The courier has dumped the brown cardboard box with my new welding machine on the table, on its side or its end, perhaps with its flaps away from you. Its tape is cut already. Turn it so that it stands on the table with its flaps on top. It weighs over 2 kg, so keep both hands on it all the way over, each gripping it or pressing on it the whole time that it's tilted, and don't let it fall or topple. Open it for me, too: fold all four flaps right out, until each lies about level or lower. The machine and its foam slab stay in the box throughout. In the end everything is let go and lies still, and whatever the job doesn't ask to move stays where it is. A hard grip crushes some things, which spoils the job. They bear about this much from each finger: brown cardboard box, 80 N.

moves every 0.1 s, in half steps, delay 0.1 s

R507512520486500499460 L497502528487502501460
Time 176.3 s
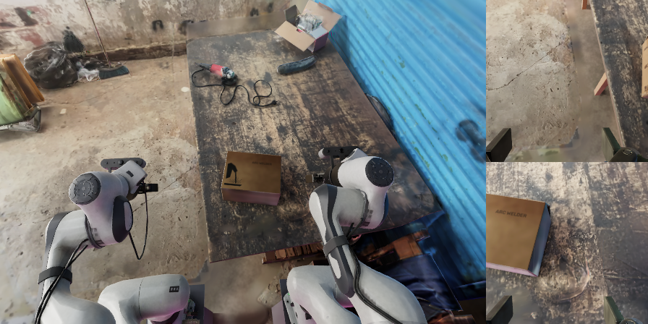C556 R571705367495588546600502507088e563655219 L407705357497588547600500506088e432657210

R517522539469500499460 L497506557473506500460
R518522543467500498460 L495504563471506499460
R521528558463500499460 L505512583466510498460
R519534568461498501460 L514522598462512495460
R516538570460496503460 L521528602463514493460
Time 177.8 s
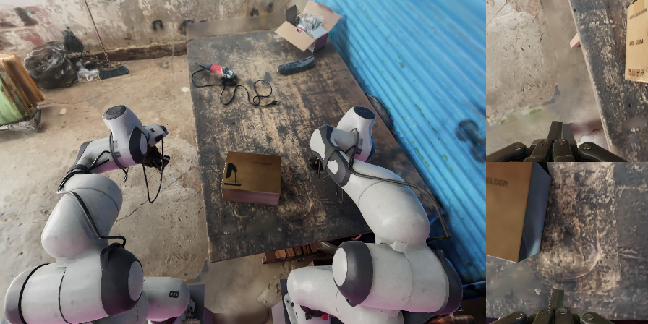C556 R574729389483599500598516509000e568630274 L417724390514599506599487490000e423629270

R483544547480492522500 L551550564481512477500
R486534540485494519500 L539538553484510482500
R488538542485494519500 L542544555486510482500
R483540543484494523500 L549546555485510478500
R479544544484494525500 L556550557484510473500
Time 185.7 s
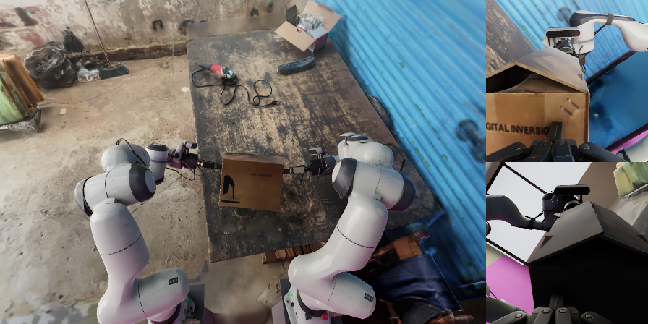C556 R546751401401507489499579562000e590659335 L475752408598508482495423437000e406663334

R422482372539488501500 L554476359538510495500
R422490372539488499500 L554484359538508495500
R424496373541486500500 L554490359538508497500
R422504372541486500500 L556498359540510497500
R421510374541486500500 L557504357540510497500
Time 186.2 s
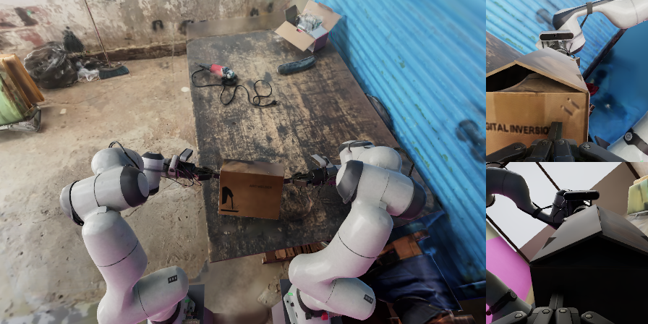C556 R544748384401505489494556583000e588650327 L473749391598507484490446417000e406653325

R419516376539488499500 L561508358540510497500
R416520377539488499500 L565514357540512497500
R415522383537488499500 L570516361536512496500
R412522388535486500500 L573516365534514496500
R413520399531486499500 L575514374530514497500
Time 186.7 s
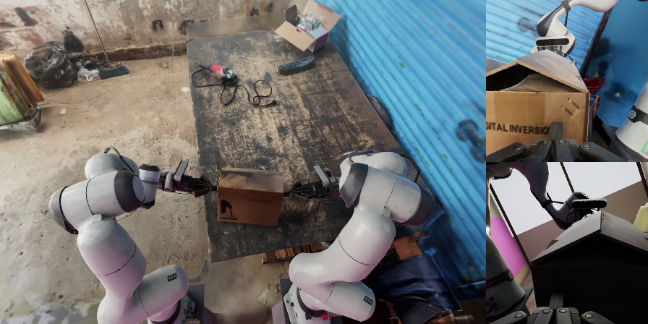C556 R542749370401504489491535593000e588646322 L471750378599505485488468406000e406648320

R413518407527486500500 L578512381525516498500
R415512424518488500500 L580506398518518500500
R416504437515488499500 L581500410514518501500
R420512446507488496500 L579508418509520504500
R422518448504486493500 L577514420504520507500
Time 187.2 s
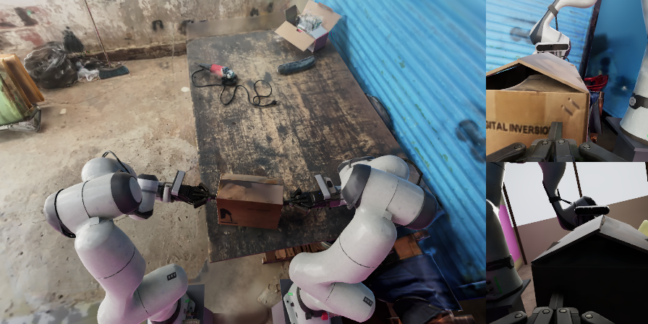C556 R541752363401503489490521597000e588646320 L471753371599504487488481403000e405647318

R424524449500488490500 L574520421502520511500
R427524452500488490500 L573520425500520510500
R429528454499490487500 L571524427499518512500
R432530457499490487500 L568526430499516514500
R434534459499492485500 L565530433499516514500
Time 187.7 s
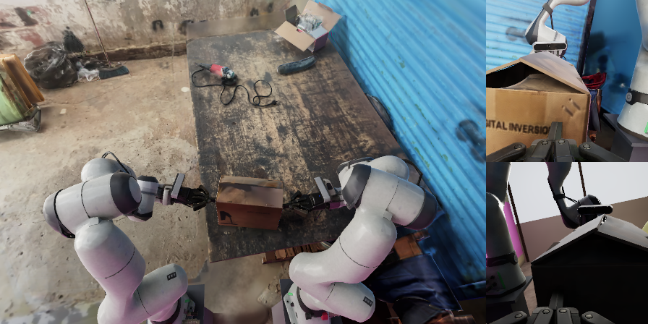C556 R541753360401504486487520597000e589645320 L470754367599504485486482403000e405647318

R438538460499492485500 L561534434498516516500
R438536467499494485500e482486488 L562532439499516514500
R441534471499494485500e485486486 L558530446499514514500
R444532476499496485500 L557528452501512515500
R445530481499496487500 L558526456501512515500
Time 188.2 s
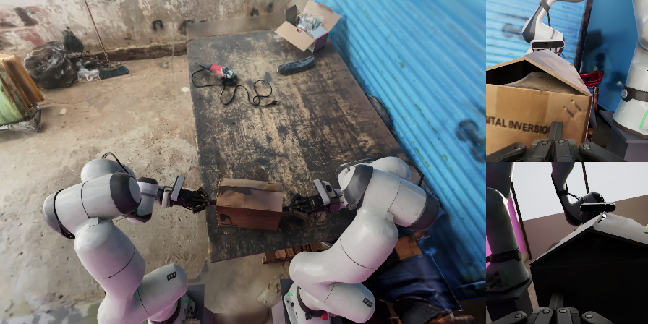C556 R541754358401505485486519597000e589645319 L470755365599505484485482403000e405647318

R445530481497496487500 L557526458501512515500
R443530482497496487500 L557526458499510514500
R443530482497496487500 L557526458499510514500
R500500500500500500500 L500500500500500500500
hold
R500500498 L498500500
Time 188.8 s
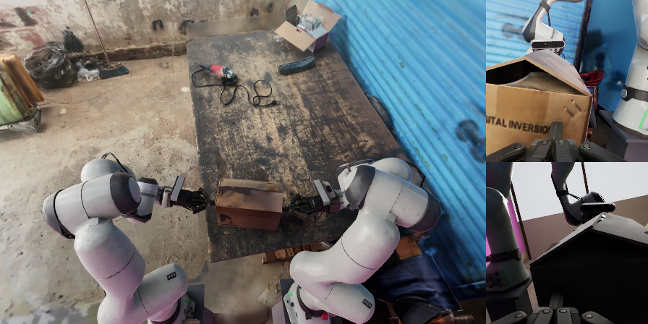C556 R541754358401505485487519597000e590645319 L470755366599505484485483403000e405647318

R499500496
R498500493 L502502492
R498500491 L502504490
R498500491 L502504490
R498500491 L502504490
R498500491 L500502492
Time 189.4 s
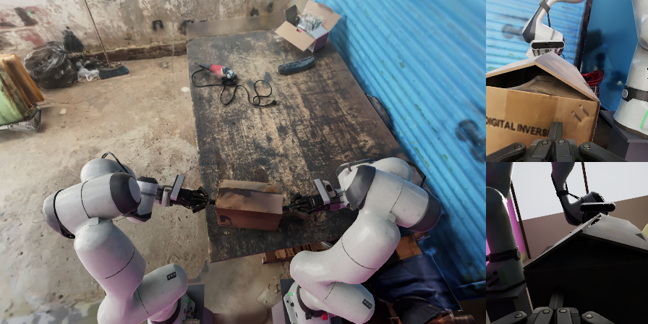C556 R541754358401505486487519597000e590646319 L470755366599505484485483403000e405647318

R498500491 L500502492
R498500491 L499500494
R498500491 L499500494
R498500493 L499500496
R499500494
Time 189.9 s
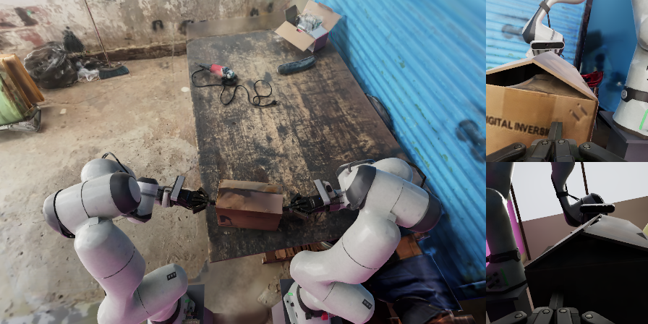C556 R541754358401504486487519597000e590645319 L470755365599504484485482403000e405647318

hold
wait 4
R509492513497508485500 L494490507498504518500
R518484527494516472500 L488482516494506534500
R520474544489526460500 L486470525487506546500
R519460556484532455500 L485460527481508555500
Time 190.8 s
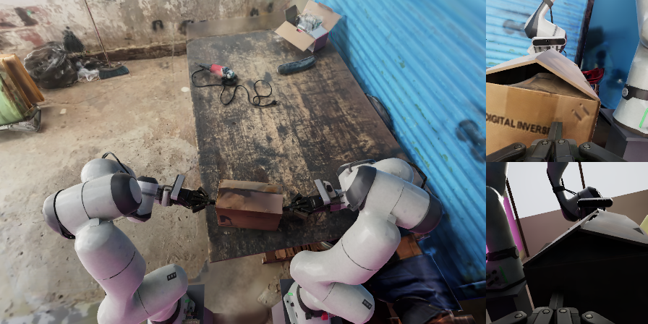C556 R543755360401512489492523597000e588643315 L469754367598511484486478403000e408644314

R510456554478536456500 L491462522472506557500
R501460546473536459500 L493468519467502554500
R487466530467536465500 L502478511462496548500
R473470518461534472500 L505484505457492543500
R460476513458532480500 L515492499454490536500
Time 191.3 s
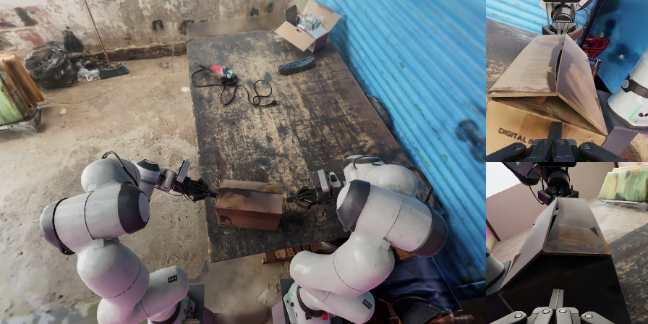C556 R545749367406535502517540590000e576633300 L470746371592534479495457410000e417636303

R452478511456532485500 L524496495451486532500
R452478513455532491500 L528496494450484527500
R454476514454530493500 L535494492449484523500
R457470516455530499500 L538486487454484520500
R455462518454528503500 L539480485457486518500
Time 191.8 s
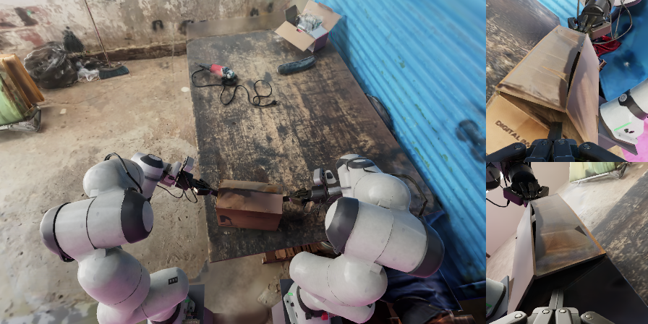C556 R542747367410544507536562570000e567630290 L472744372589540478512433427000e421634298

R456448531457524506500 L536466470459486517500
R459438542461522507500 L526454461459484515500
R464430555464520504500 L510446451463482518500
R474424566466520498500 L499440446464480520500
R486428585465520490500 L494448433466478531500
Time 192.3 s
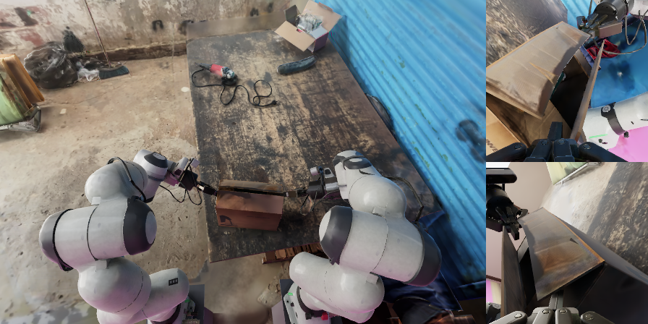C556 R538741371411546507544578545000e563629286 L477738366587542474523419447000e425632289

R493436597465522481500 L490456422468476540500
R495460606467522474500 L487480408470476546500
R497484606467522467500 L483502399471478551500
R497512598467522465500 L482532403474478556500
R498532592467522465500 L479554415476476558500
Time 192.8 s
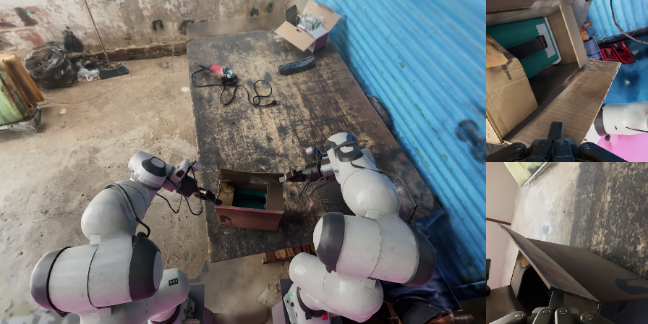C556 R539736386422562508562576519000e561629285 L477733351580554476546417468000e433630269

R498554578469524468500 L480574438478474558500
R497568565468526470500 L480584454478472556500
R495570548474522473500 L483582477482474557500
R492566533479518474500 L483574494485478556500
R490550524489510477500 L486556507490484549500
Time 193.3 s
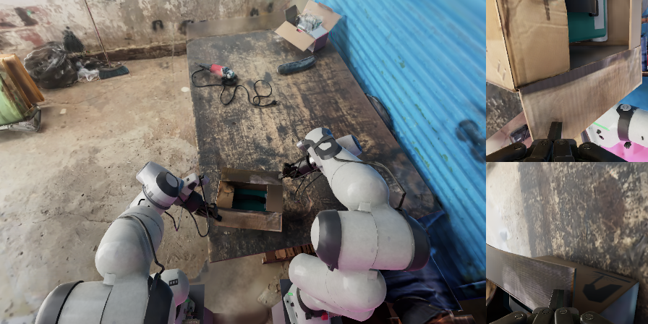C556 R540747393439579506579561496000e560630289 L476746342565573478573432487000e439632255

R490536516493506480500 L487540513497492540500
R487488513495502476500 L489490512501496539500
R483444512496502472500 L494446509503498540500
R471398501497502468500 L507400524504498544500
R460362488501502463500 L520368536507498547500
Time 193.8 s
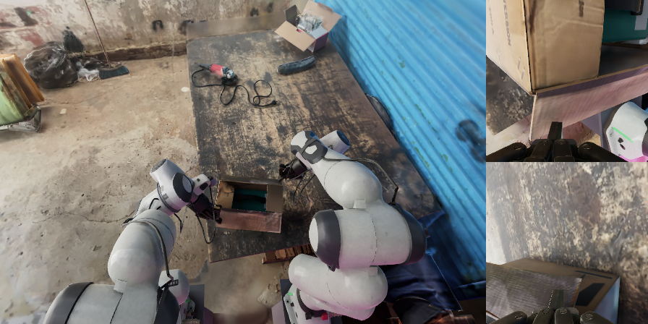C556 R539748394453588503588547491000e558630287 L476746343549584478585448491000e442633252

R463382483502500474500 L515394530507498539500
R471416485502500484500 L507434522506498528500
R484456490501500494500 L495474511502498517500
R495484497 L486496507497498512500
R496498501 L486500505496498509500
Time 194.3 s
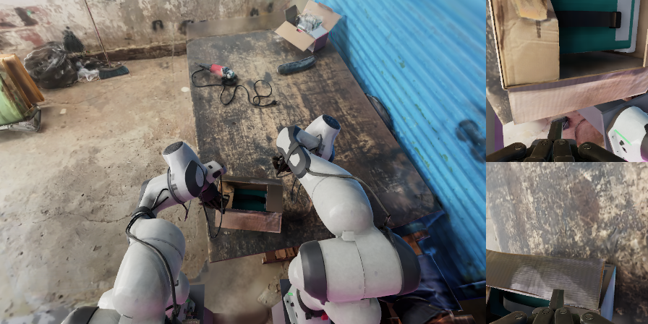C556 R535734391464593504593536492000e551630276 L480733347538591482591460488000e445636244

R495498503 L486500505496496509500
R495494505 L492498508496498507500
R492494506 L496496509
R492494506 L500496508
R492496508 L502498507
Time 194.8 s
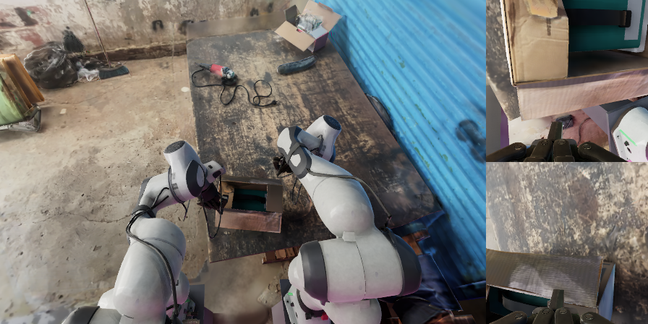C556 R535734391464593504593536491000e551630276 L478733347534592482593464490000e446636244

R494496507 L503500505
R496496507 L503502503
R499498504
hold
hold
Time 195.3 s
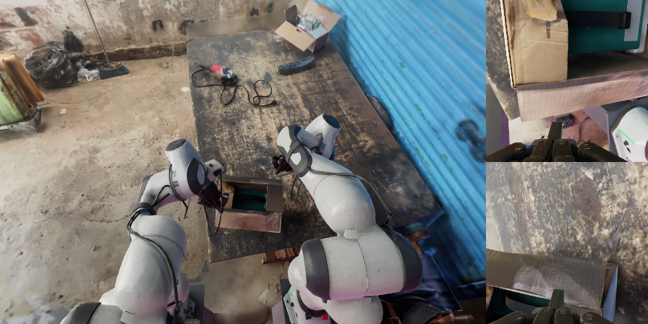C556 R535733392463593503592537491000e552630277 L478733347534592480593463490000e446636245

hold
hold
hold
R479494483 L519494517509496498500
R459488465501500502500 L540488532515492495500
R442482451501502504500 L559482547522490493500
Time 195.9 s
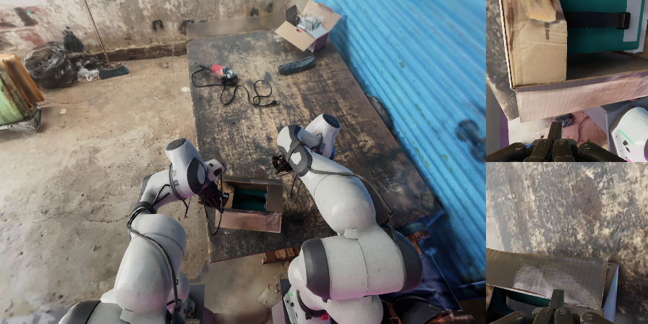C556 R533734391463593502592537492000e552630275 L479733349534592482593464490000e446636246

R432476441504502507500 L576480553528488488500
R426488433506504501500 L588494552523490491500
R425504428505504497500 L593508549515492495500
R427518429506506493500 L592518545511494498500
R446546444507506489500 L579544538504496499500
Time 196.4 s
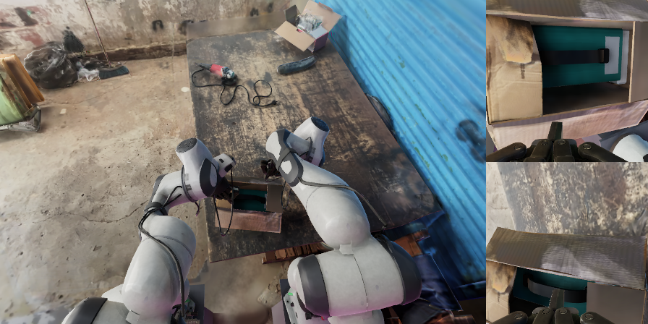C556 R519732382461592499592538492000e549631269 L491732358534594496593466489000e447635248

R468572461507506487500 L560568531502496500500
R489564477506506491500 L536562521
R501574486506506491500 L517572514500498502500
R507582496506506493500 L504580511501498504500
R506570501505506495500e505496524 L498566508501496504500
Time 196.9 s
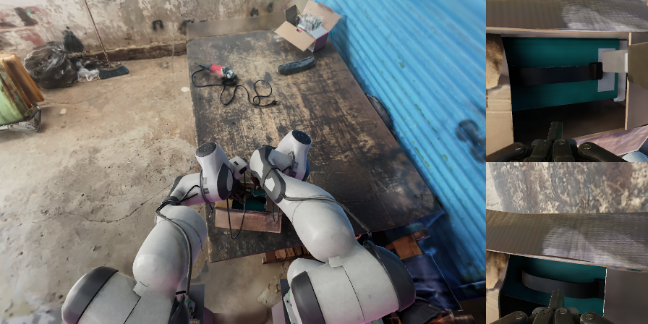C556 R514743377469595501595531493000e547632267 L499742361532595496594468489000e446633257

R515566499502506490500 L483564504501496513500
R525558500500506484500 L468556505504498519500
R546542499501504478500 L449540508504498526500
R561528496500504473500 L435526507506498526500
R567512495501502478500 L435510507505496522500
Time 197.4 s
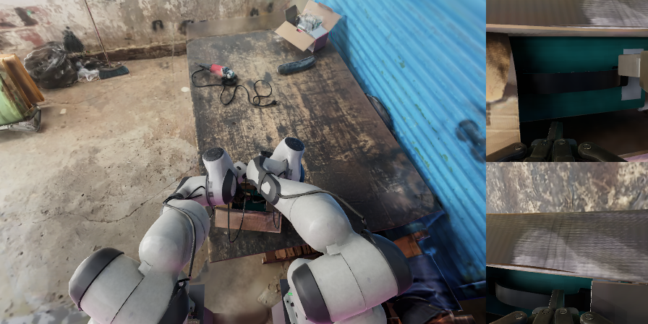C556 R518751377478597500597522492000e547631270 L495751362522597496597478489000e446632263

R567502495502504482500 L439498506506496516500
R553482494503502486500 L451480500505496514500
R553466494504502484500 L451464500505498514500
R560446492503504486500 L444444503505496514500
R564430489505504489500 L439428506507496512500
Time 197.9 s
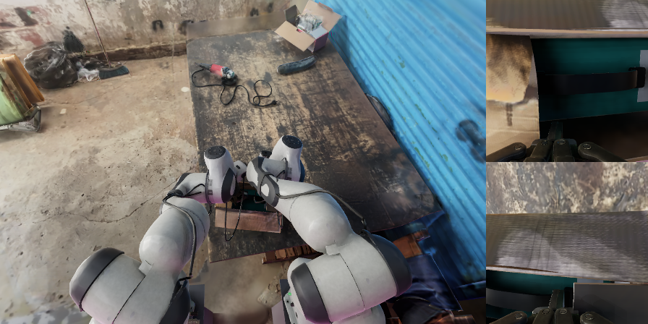C556 R521747377483598499598517492000e546632268 L492747363518598495598481489000e447632261

R582424485504504491500 L420422510507496512500
R597424482504504491500 L401420511509496513500
R612440480506502491500 L382434511510498511500
R616454479506500493500 L371450508508498508500
R589472482505498495500 L402472499505500505500
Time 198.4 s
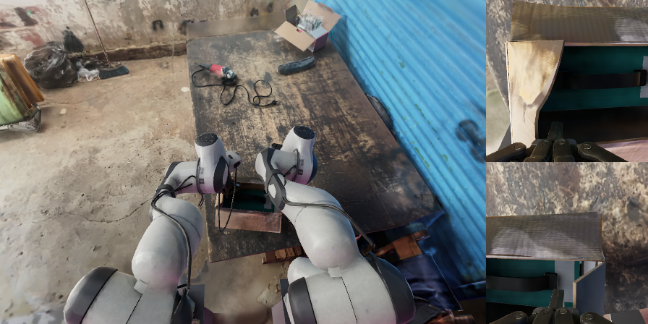C556 R534736376485599500598514490000e545633261 L479736367515599497598485491000e447633256

R587498480 L409496495505502503500
R588516478 L412514491505502503500
R588540478 L412536489505504503500
R583556479 L416552490505502503500
R565578485 L434572492507502504500
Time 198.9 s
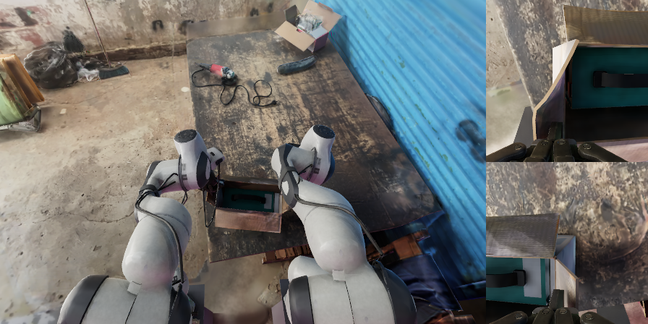C556 R548737374486599500598514489000e545633261 L465738368515599497598485491000e447633256

R548594487 L452588493505502503500
R531578491 L471570493505504503500
R514576495e515490532 L489570495
R502574499 L503570497
R506518499 L496518499
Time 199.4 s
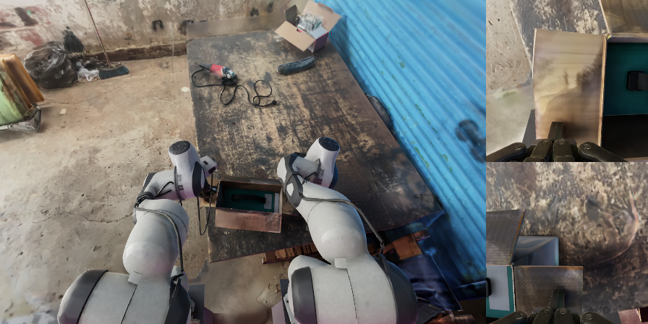C556 R553749373487599501599513489000e546632263 L460749367513599499599487491000e446633258

R514466495 L484466498
R528410494 L469410501
R540370495 L456368502
R535390492506498499500 L462388497
R525426490507498498500 L473424492506502501500
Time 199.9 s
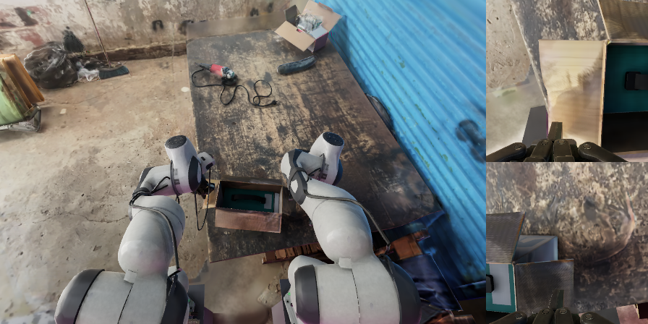C556 R556738374486599499598514489000e547632263 L457738369514599497599485491000e445632258

R515468487505496497500 L485466486505502503500
R512494486503496497500 L490490483
R511502488 L491498486
R511502490 L491498486
R511502490 L491498486
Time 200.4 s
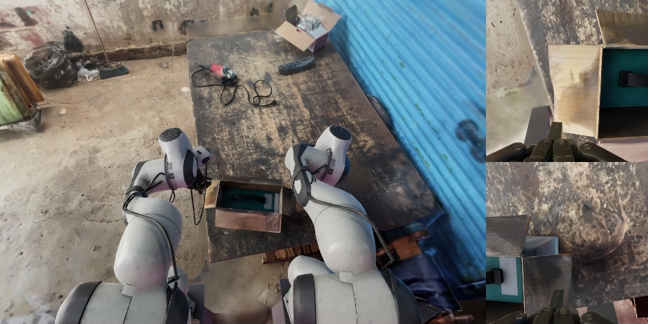C556 R557734373486599501598514490000e546633259 L456734369514599498599486491000e446633254

R507502489 L493498488
R502500490 L494498490
R499500494 L497498495
R497498497
R496498501
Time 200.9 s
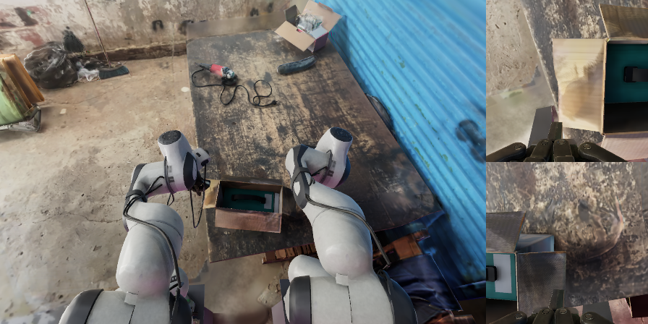C556 R558735372488599501599512491000e544634258 L454734367512599499599488490000e447634251

R495500503 L506500501
R495500503 L505502503
R495502505 L505502503
R495500505 L505502503
R497500503 L505502503
R497502503 L505502503
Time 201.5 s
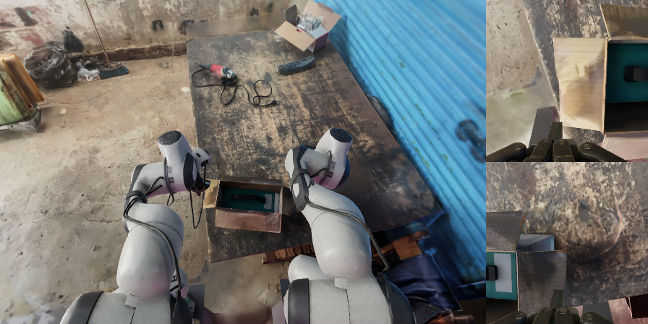C556 R558734372487599502599513491000e544634257 L454734367512599500599488490000e448635251

L505502503
L505502503
L505502503
L507502504
L506502501
L505502503
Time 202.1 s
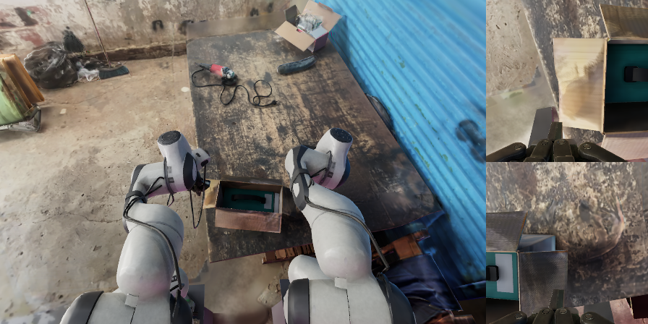C556 R558734372487599502599513490000e544634257 L454734367512599500599488490000e447634251

L503502503
L503500503
L503498503
L503496503
L503496503
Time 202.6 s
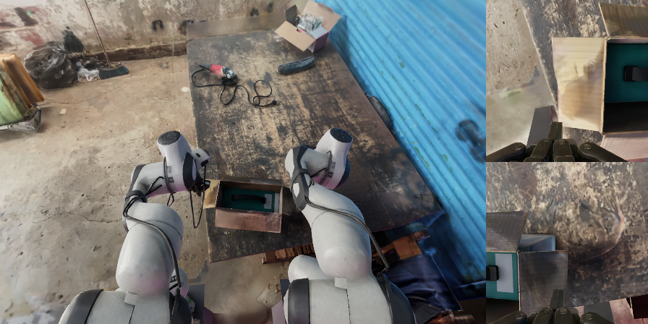C556 R558735372487599502599513491000e544634257 L455735367513599499599487490000e447634251

L503496503
hold
R501498504
R501498502
hold
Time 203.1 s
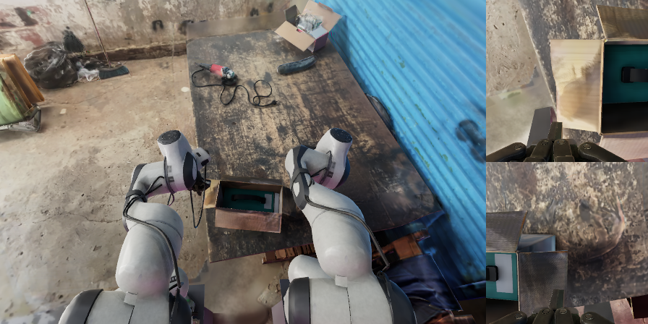C556 R558735372487599502599513491000e544634257 L455734367513599499599487490000e447634251

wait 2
R509466488500500500540 L489472487500500500540
R517436473500500500540 L477440476500500500540
R524408459500500500540 L466412463500500500540
R531390446500500498540 L455394454501502502540
R536382437501500494540 L449386447504502507540
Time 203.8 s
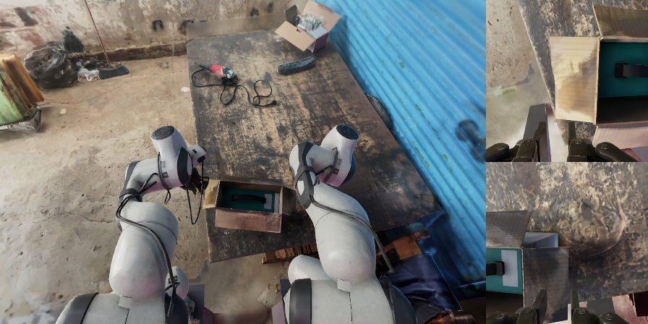C556 R559727370483599501598517490040e543635254 L453726365518598497598482491037e446635249

R539384431500500490540 L447388440505502512540
R530416443500500490536 L456420450505502514539
R522450458498500489522 L466454463505502514527
R515480471498500491509 L475482474503502513514
R514494477496500491500 L478498480501502513500
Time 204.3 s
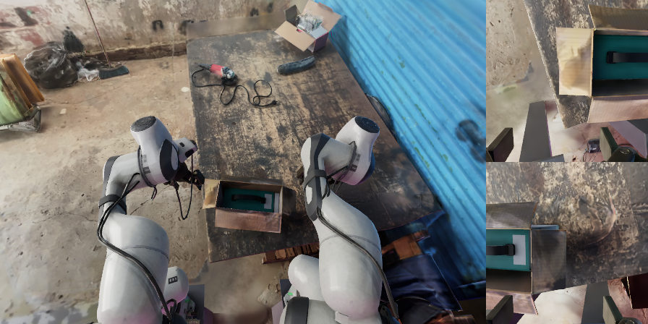C556 R563712364484599503598517491087e541639247 L449711360518598499598482491087e447638241

R513498479496500493500 L478502482501502513500
R513498479496500493500 L478502482501502513500
R510496482498500493500 L483502484502502509500
R507494487 L489500485501500506500
R502494492 L495500488
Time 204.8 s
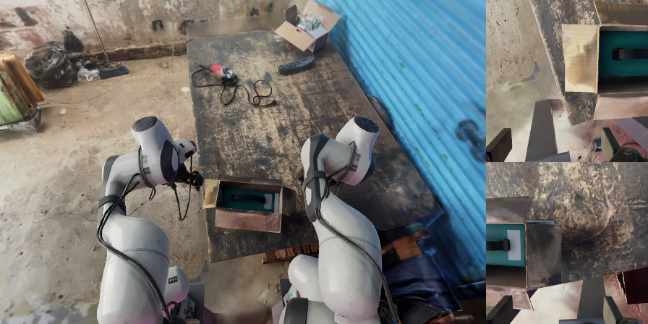C556 R564712362486599501599514491087e540639246 L447712359514599498598485490087e448638240

R499496496 L498500493
hold
hold
R500506500 L501502502
R500506500 L501502504
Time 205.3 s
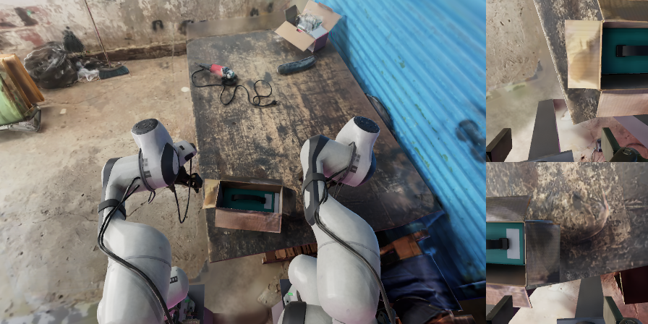C556 R564711361487599502599513491087e540640245 L447711357513599499599487490087e449639238

R500506500 L501502504
R500506500 L499502504
R500504502 L499502504
L499500506
L499500506
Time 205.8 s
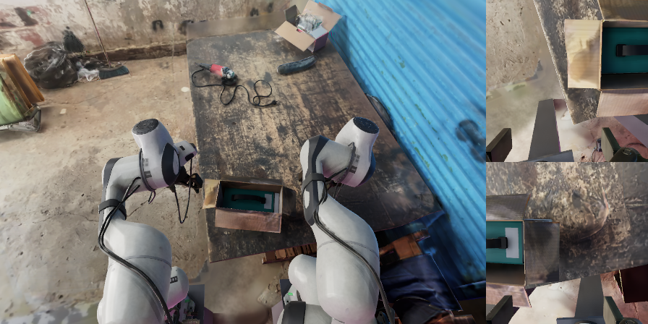C556 R564712361487599501599513491087e540640245 L447712357513599499599487490087e449639238

L499500506
L499500506
L499500506
L499500506
L501500504
L501500504
L503500505
L503500505
L503500505
L503500503
L503498503
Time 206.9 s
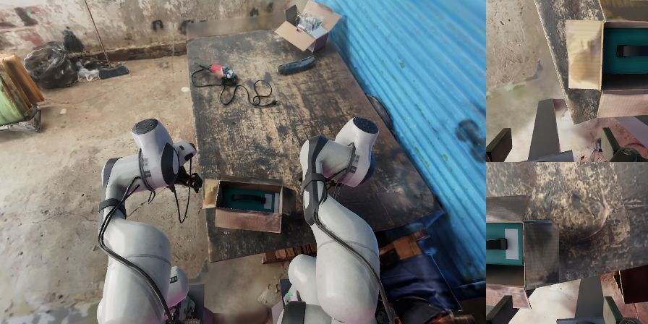C556 R564712361487599502599513491087e539640245 L446712358513599499599487490087e449639239

L501496502
L502496500
hold
hold
hold
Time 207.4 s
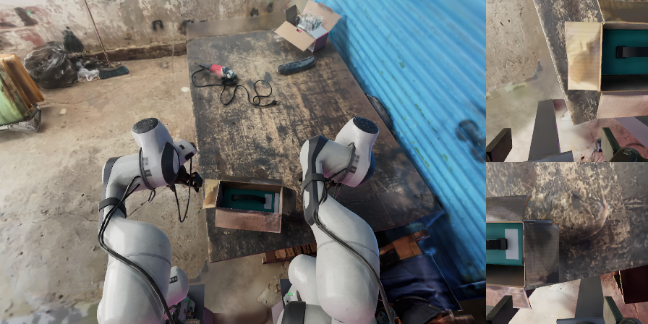C556 R564712361487599502599513491087e539640245 L447712358513599499599487490087e448639239

hold
hold
hold
hold
hold
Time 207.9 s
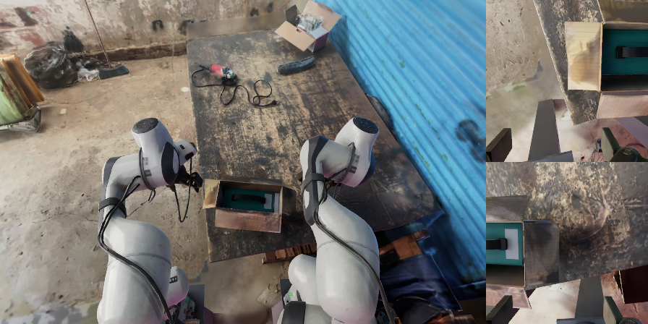C556 R564712361487599502599513491087e539640245 L447712358513599499599487490087e448639239

done
